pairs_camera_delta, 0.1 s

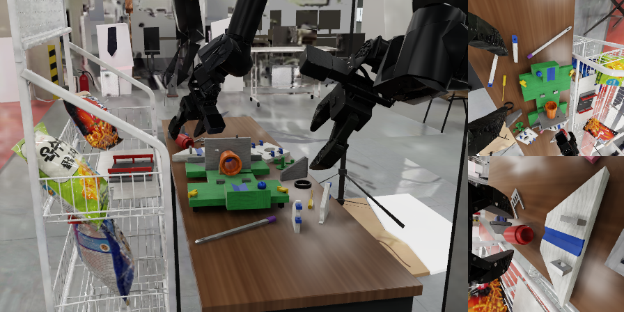R -151 -57 1540, -32 58 75, -86 14 -48, 64. L 146 -7 984, -42 60 69, 10 -72 69, 92. Camera 438, 0 -96 -29

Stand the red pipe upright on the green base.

R: position x=+0 y=+8 z=+1 rotation rx=+0.3 ry=-0.1 rz=+0.1 grip=+1 | L: position x=+0 y=+0 z=+0
